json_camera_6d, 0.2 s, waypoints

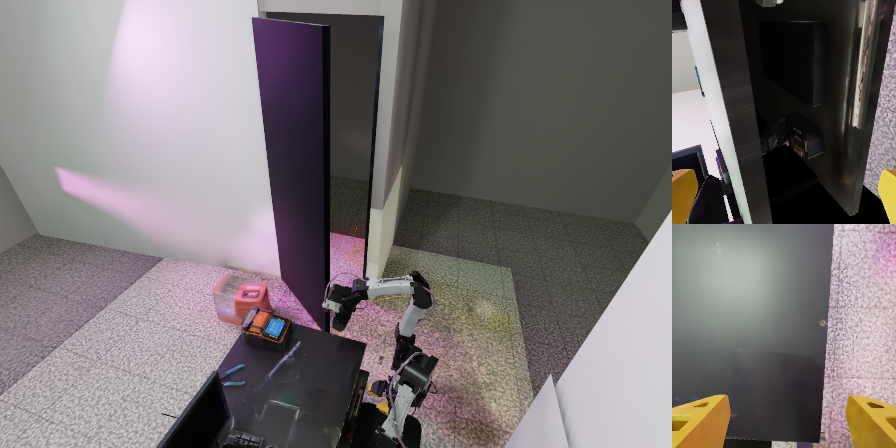R 9 434 1497, -34 71 62, 26 -56 79, 57. L 161 721 1398, -84 23 49, 42 84 35, 93. Camera 1519, 0 -81 -58
{"right": {"position": [0.009, 0.434, 1.497], "rotation": [-0.901, -0.433, -0.004, 0.264, -0.557, 0.787], "gripper": 0.057}, "left": {"position": [0.161, 0.721, 1.398], "rotation": [0.329, -0.501, 0.801, 0.425, 0.835, 0.348], "gripper": 0.093}}

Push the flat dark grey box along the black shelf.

{"right": {"position": [0.009, 0.434, 1.497], "rotation": [-0.901, -0.433, -0.004, 0.264, -0.557, 0.787], "gripper": 0.058}, "left": {"position": [0.165, 0.719, 1.397], "rotation": [0.313, -0.530, 0.788, 0.466, 0.809, 0.359], "gripper": 0.094}}
